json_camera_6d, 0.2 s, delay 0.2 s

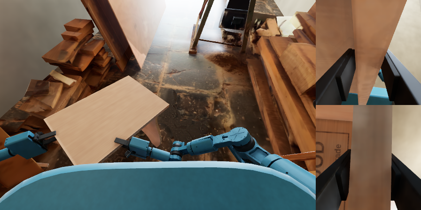R -198 185 678, -96 -27 8, 10 -60 -79, 29. L -510 153 676, 89 -34 30, -2 -69 -72, 29. Base. Camera 1262, -1 -59 -81
{"right": {"position": [-0.198, 0.185, 0.678], "rotation": [-0.263, 0.754, -0.602, 0.101, -0.599, -0.794], "gripper": 0.029}, "left": {"position": [-0.510, 0.153, 0.676], "rotation": [-0.456, -0.636, 0.622, -0.019, -0.692, -0.721], "gripper": 0.029}, "base": [0.000, 0.000, 0.000]}

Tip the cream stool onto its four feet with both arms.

{"right": {"position": [-0.201, 0.186, 0.677], "rotation": [-0.262, 0.759, -0.597, 0.101, -0.593, -0.799], "gripper": 0.026}, "left": {"position": [-0.512, 0.156, 0.675], "rotation": [-0.455, -0.643, 0.615, -0.027, -0.681, -0.732], "gripper": 0.025}, "base": [0.000, 0.000, -0.001]}
